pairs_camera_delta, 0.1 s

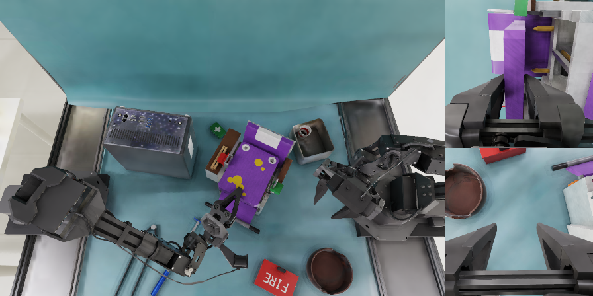R 255 143 658, -34 69 64, -73 -62 28, 45. L 42 118 697, 60 -72 33, 0 42 91, 20. Camera 860, 0 -42 -91

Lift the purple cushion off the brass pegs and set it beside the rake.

R: position x=+0 y=+0 z=+0 rotation rx=+0.0 ry=-0.1 rz=+0.0 grip=-1 | L: position x=-14 y=+20 z=-22 rotation rx=-3.8 ry=-1.6 rz=+1.2 grip=-20
